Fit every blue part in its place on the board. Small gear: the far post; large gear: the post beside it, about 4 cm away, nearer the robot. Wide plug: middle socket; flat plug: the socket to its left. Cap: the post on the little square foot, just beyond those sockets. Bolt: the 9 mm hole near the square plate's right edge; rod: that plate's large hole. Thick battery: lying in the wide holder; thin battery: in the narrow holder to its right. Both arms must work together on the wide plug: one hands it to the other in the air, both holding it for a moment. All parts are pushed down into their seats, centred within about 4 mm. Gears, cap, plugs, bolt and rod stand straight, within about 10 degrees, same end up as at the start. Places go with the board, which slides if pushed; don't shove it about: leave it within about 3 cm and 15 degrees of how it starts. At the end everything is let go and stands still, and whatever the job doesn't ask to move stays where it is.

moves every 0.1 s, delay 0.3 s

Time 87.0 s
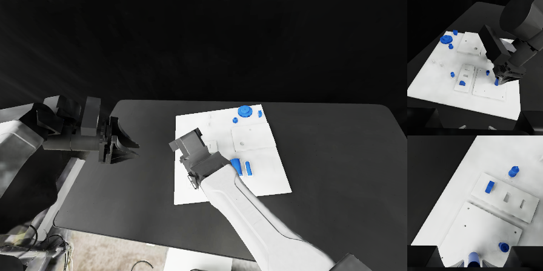C556 R485640304474586545587501549026 L443604313580555523527500404031

hold
R500484501
R500468501
R507463513503503502500
R514461527508506504500
R515472524507506503500
R523478530509508503500
R524477538512509505500
R524476546515510506500
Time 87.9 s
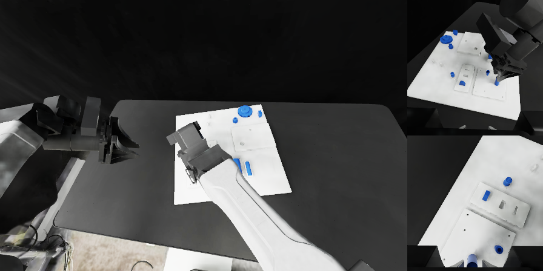C556 R486634308475585547588501547026 L443604313580555523527500404031

R528477553517511506500
R529480554517511505500
R527484552517511505500
R525489551516510505500
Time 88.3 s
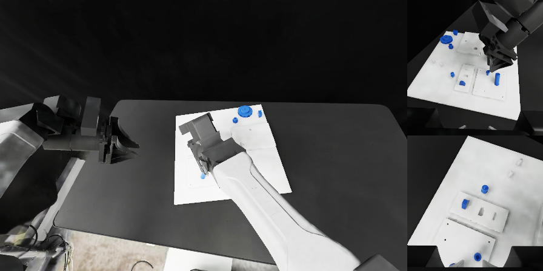C556 R493632317476580555592501539026 L443604313580555523527500404031

R525492551515511504500
R526493551515511504500
R527491552516512504500
R527487554517512505500
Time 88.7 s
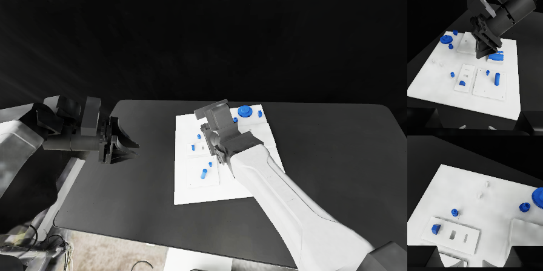C556 R500630331478570568595500530026 L443604313580555523527500404031

R527483555518512505500
R527483555519512505510
R525485550518511504510
R523487544516510504506
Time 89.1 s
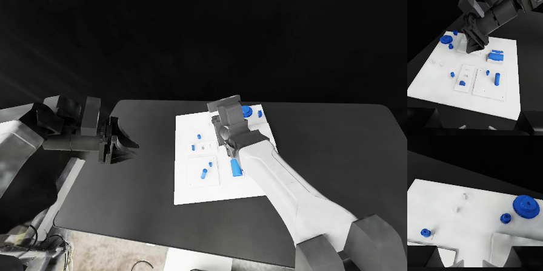C556 R508633343484563576598500520026 L443604313580555523527500404031

R520487537513509503500
R515485529511507503500
R512487523510505503500
R510491519509504502500
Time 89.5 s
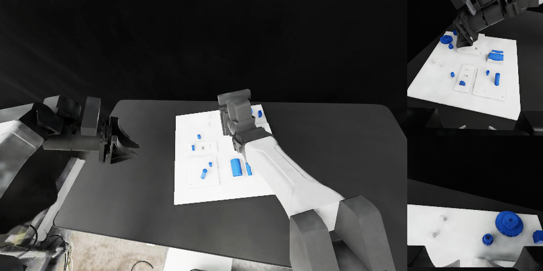C556 R514634355490554584599501511037 L443604313580555523527500404031

R510495517508504502500
R511500515506504501500
R512503513505504501500
R512504512504504501500
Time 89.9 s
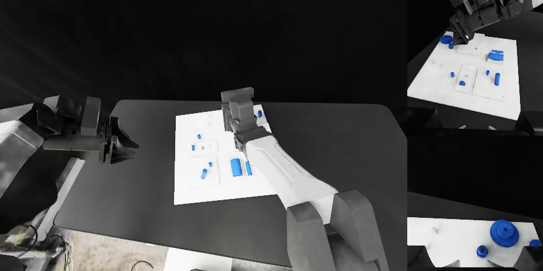C556 R515633359491548587600502509037 L443604313580555523527500404031

R512504511504504501500
R512503510504504501500
R511501509504503501500
R510499507503503501500
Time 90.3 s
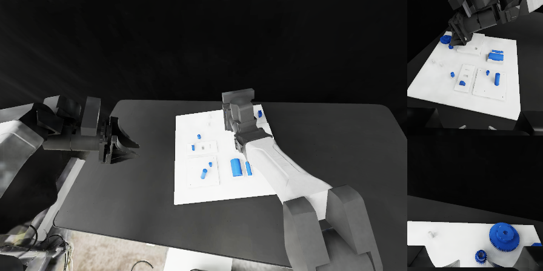C556 R515636361492546589600503508037 L443604313580555523527500404031

R510499505502503501500
R509501504
R509502504
R510502504
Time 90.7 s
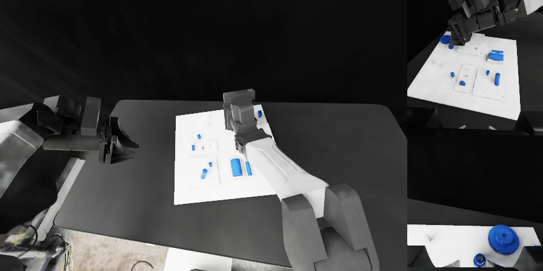C556 R516635362492543590600503507037 L443604313580555523527500404031

R509502503
R510502503
R510502503
R510502503
R510502503
R510502503
R509502503
R507503502
R505503502
R505503502
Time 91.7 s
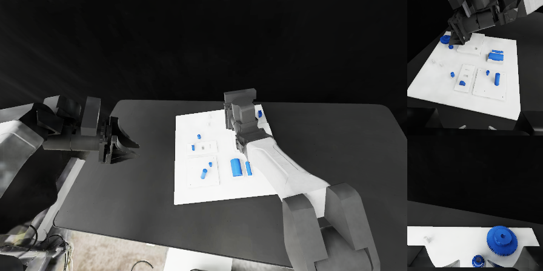C556 R517635363493543590600504506037 L443604313580555523527500404031

R505503502
R505503502
R505502502
R505502502
R505502502
R505502502
R504501501
R502499501
R500498501
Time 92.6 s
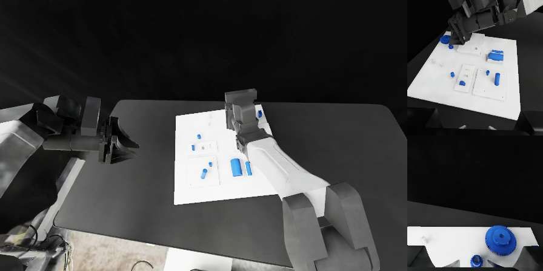C556 R517636363493543590600504506037 L443604313580555523527500404031

R499498500
R499498500
R499496502502500500500
R499494504503500500500
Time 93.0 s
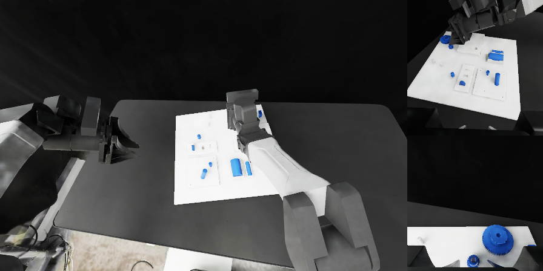C556 R518636363494543590600503505037 L443604313580555523527500404031

R499491505505500501500
R498490506505500501500
R499490506506500501500
R499490506506500501500
R499491506506500501500
R499492506505500501500
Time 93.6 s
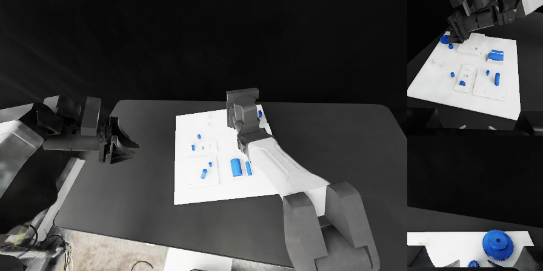C556 R518634365494539592600504505037 L443604313580555523527500404031

R500493506505500501500
R500495504504500500500
R500494505504501500500
R499492505505501501500
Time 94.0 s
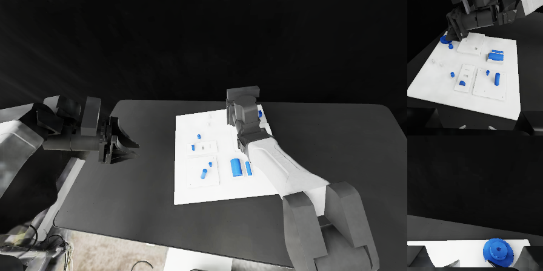C556 R518631367494533594600505505037 L443604313580555523527500404031

R499491506506500501500
R498490506506500501500
R498495504504500500500
R498500502
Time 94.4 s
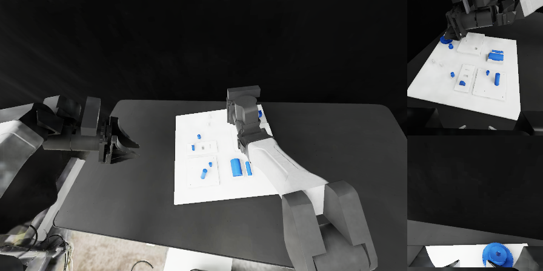C556 R518630369495529595600506504037 L443604313580555523527500404031

R499503501
R499506500499500500500
R498508499
R498506499
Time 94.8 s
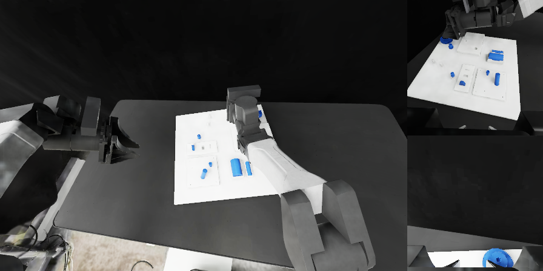C556 R518629370495526596600506504037 L443604313580555523527500404031

R498507499499499499500
R498507499498499499500
R498506499
R498508499
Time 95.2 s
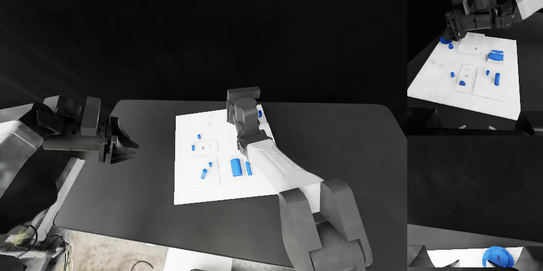C556 R518631370495527596600506503037 L443604313580555523527500404031

R498508499
R498506499
R498507499498499499500
R498508499
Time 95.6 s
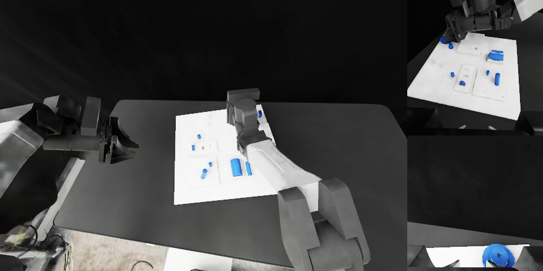C556 R518633370495528596600506503037 L443604313580555523527500404031

R498506499
R498508499
R498508499498499499500
R498506499
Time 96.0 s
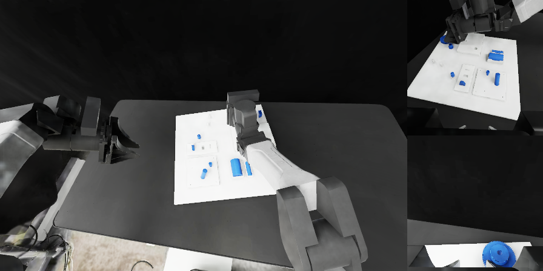C556 R518635370495529595600506503037 L443604313580555523527500404031

R498507499
R498507499
R498505499
R498506498498499499500
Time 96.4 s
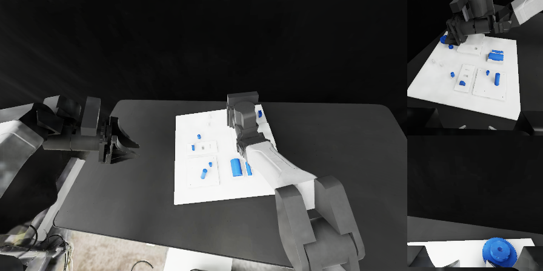C556 R518637370495531595600505503037 L443604313580555523527500404031

R498508498
R498507498
R498509498
R498510498498499499500
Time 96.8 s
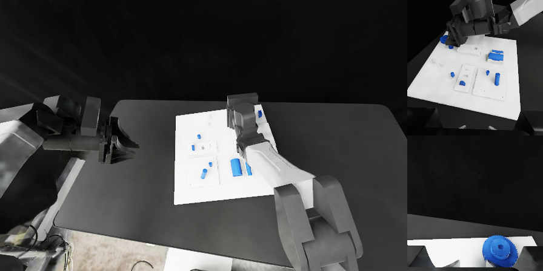C556 R518639369495531595600505503037 L443604313580555523527500404031

R498508498
R498509498498499499500
R499509498
R498507498
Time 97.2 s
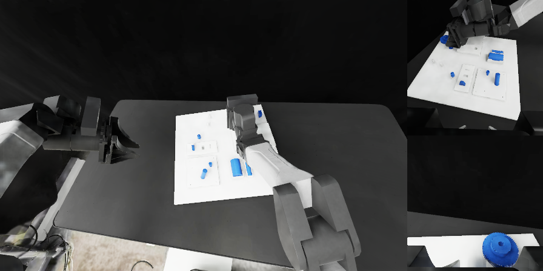C556 R518641369495533594600505503037 L443604313580555523527500404031

R498508498498499499500
R498509498
R498508498
R498509498498499499500
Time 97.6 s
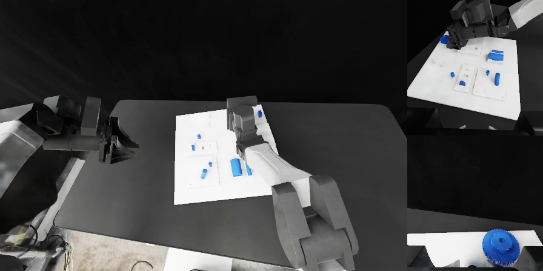C556 R518643369496534594600505503037 L443604313580555523527500404031

R498509498
R498507498
R498507498498499499500
R498510497
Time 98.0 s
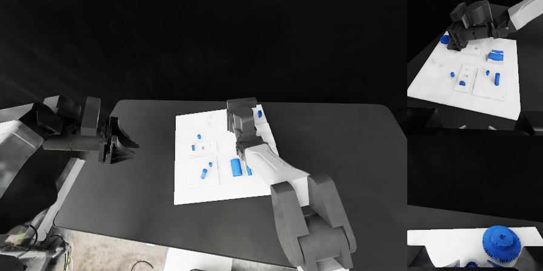C556 R518645369496535594600504503037 L443604313580555523527500404031

R498510497
R498510497
R499510497497499499500
R499510496497499499500
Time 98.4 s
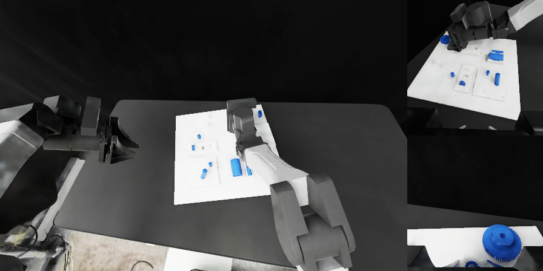C556 R518645369496534594600505503037 L443604313580555523527500404031

R499510496497499499500
R500500500500500500500
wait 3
R500500500500500500463
R500500500500500500463
R500500500500500500477
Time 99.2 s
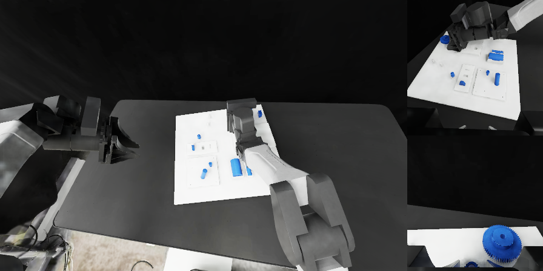C556 R518645369496534594600505503037 L443604313580555523527500404031

R500501500500500500482
R500500500500500500482
R500500500500500500482
R500488499
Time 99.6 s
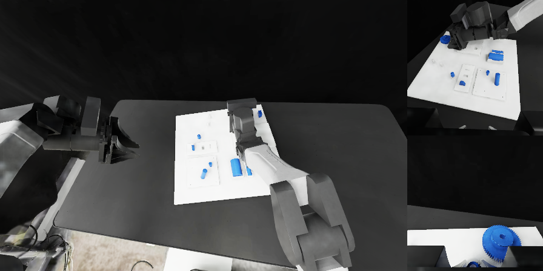C556 R518645369496534594600505503019 L443604313580555523527500404031

R500474500
R494467502499497499490
R489459505499494499490
R480460510499489498490
R474463513500485498490
R472472512500484498490
R476490505498486497490
R483512498496490497490
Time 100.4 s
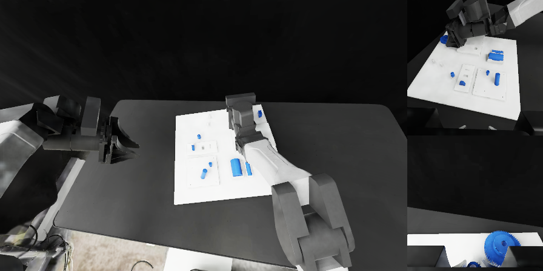C556 R516638372492535593600504507019 L443604313580555523527500404031

R488522495495492497490
R490519497497494498490
R490512498499495499490
R490506499501496499490
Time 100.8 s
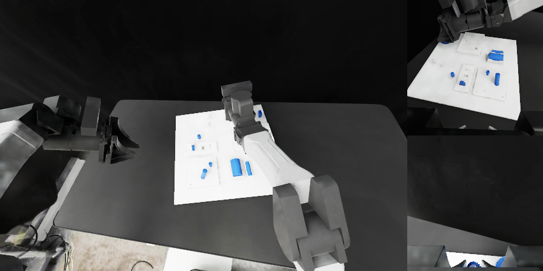C556 R513636375485534593599503515019 L443604313580555523527500404031

R491503501502496499490
R491503501503496500490
R492502501502496500490
R491500500502496499490
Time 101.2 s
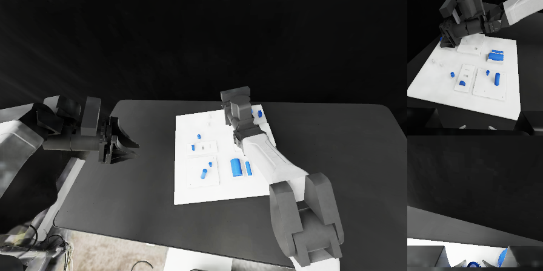C556 R512640374484536592599503516019 L443604313580555523527500404031

R491497500502497499490
R491494500502497499490
R493494500502497500490
R493495500502497500490
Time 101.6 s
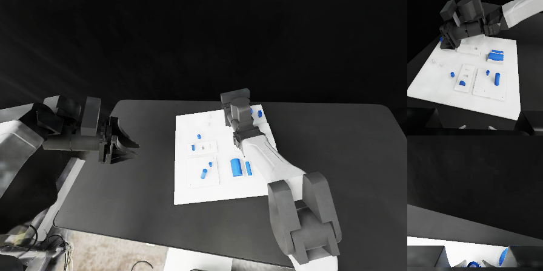C556 R512642375484535592599503516019 L443604313580555523527500404031

R493495500502497499490
R492495499501497499490
R493496499501497499490
R493496499501497499490
R493496499501497499490
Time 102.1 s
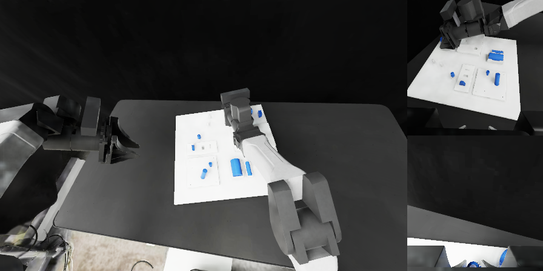C556 R512642375484535592599503516019 L443604313580555523527500404031

R493496499501497499490
R493496499501497499490
R493496499501497500490
R494496499
R495496500
R495496500
R496496500
R496496500
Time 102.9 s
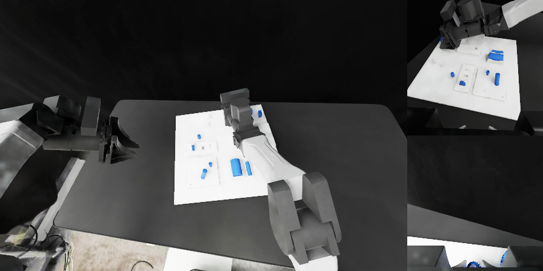C556 R511642375482535592598503518019 L443604313580555523527500404031

R496496500
R496496500
R496496500
R497496500
R498496500
R499496500
R500496501
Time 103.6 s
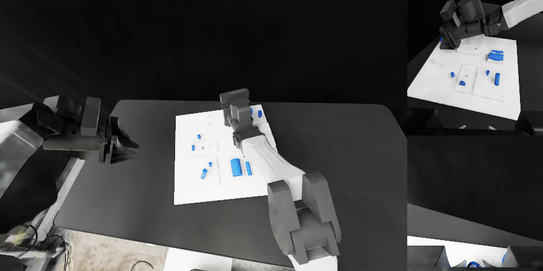C556 R511642375482535592598503519019 L443604313580555523527500404031

R500497501
R500499500
R500500500
R500503500
R500505500
R500507500
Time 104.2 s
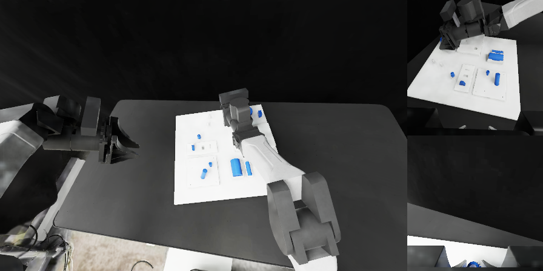C556 R510642375481534592598503519019 L443604313580555523527500404031

R500510500
R500512499
R500515499
R500515498
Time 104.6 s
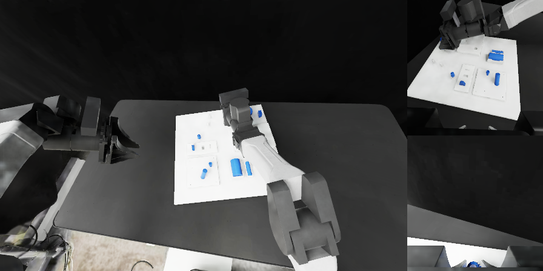C556 R510641375481533592598503519019 L443604313580555523527500404031

R501514499
R501513499
R501513499
R501513499
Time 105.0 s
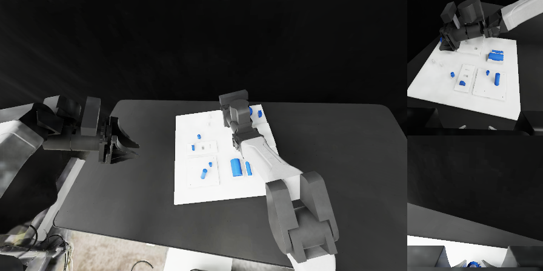C556 R510644375481533592598503519019 L443604313580555523527500404031

R501513499
R501513499
R501514499
R501516498
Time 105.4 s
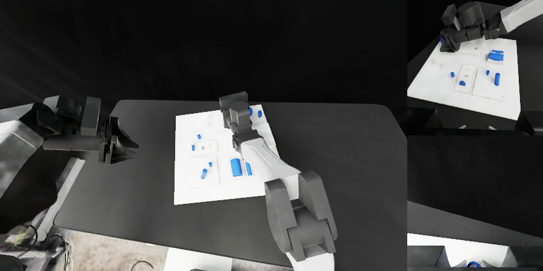C556 R510645375481533592598503519019 L443604313580555523527500404031

R501518497
R501520497
R501522496497500498490
R500500500500500500490
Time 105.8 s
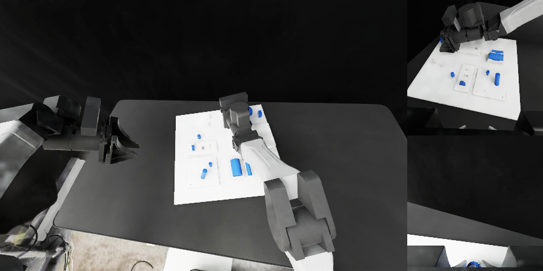C556 R510645376481531593598503519019 L443604313580555523527500404031

R500500500
hold
hold
R500501499499500500519
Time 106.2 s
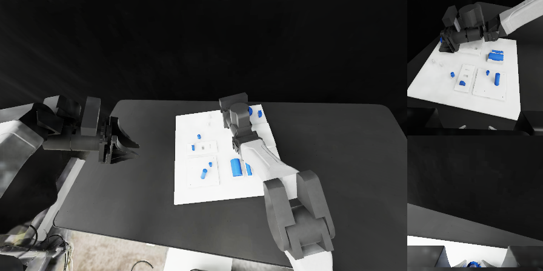C556 R510645376481530594598503519019 L443604313580555523527500404031

R500501500499500500519
R500501499499500500518
hold
hold
hold
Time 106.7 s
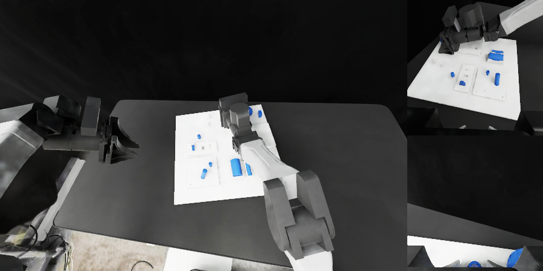C556 R510645376481530594598503519038 L443604313580555523527500404031

R500482499
R500464499
R503455488495500499500
R505446476490500498500
R506448470488500497500
R506457471489500497500
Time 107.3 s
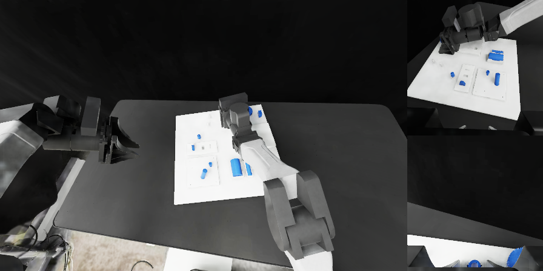C556 R510645375481533592598502519037 L443604313580555523527500404031

R505474475490500498500
R504497483491501498500
R503511490493501498500
R502511495495501499500
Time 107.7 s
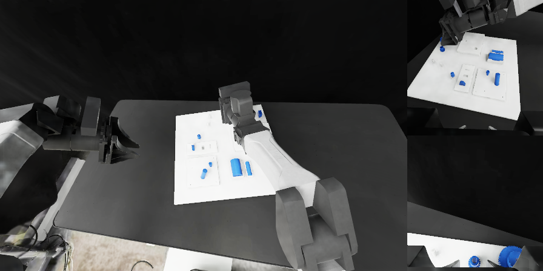C556 R511631369481540590598502519037 L443604313580555523527500404031

R502509500
R502510502
R502512504499501500500
R501512505
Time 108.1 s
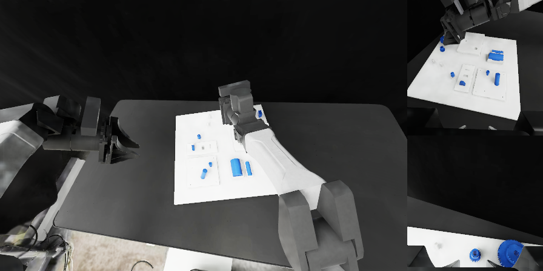C556 R511633367482545588598502519037 L443604313580555523527500404031

R501507506
R501500506
R501494507503501500500
R501490507504501500500
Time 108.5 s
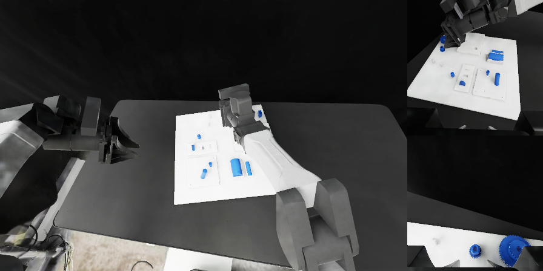C556 R512639367482548586598502519037 L443604313580555523527500404031

R501490507504501501500
R501490507504501501500
R501490507503501501500
R501491506503501500500
R501491506503501500500
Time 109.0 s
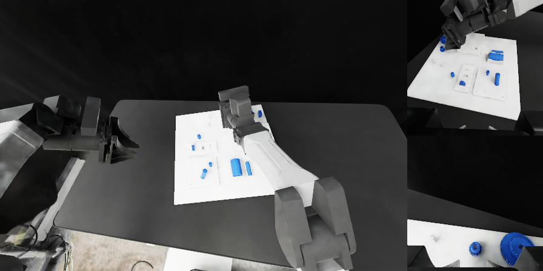C556 R512639367482548586598502519037 L443604313580555523527500404031

R501492506503501500500
R501492506503501500500
R501492506503501500500
R501492506503501500500
R501492506503501500500
R502493505
R502495504
R501498502
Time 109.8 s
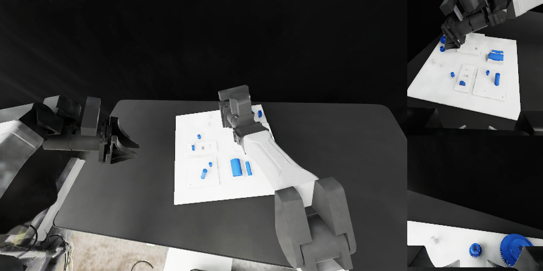C556 R511638367482547587598502519037 L443604313580555523527500404031

hold
hold
hold
hold
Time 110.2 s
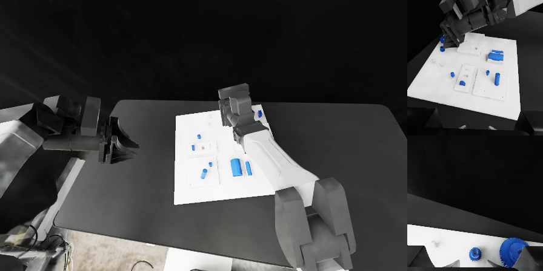C556 R511637368482545587598502519037 L443604313580555523527500404031

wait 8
R501507504
R501512506
R502516508
R502514504
R501511503
R500506503
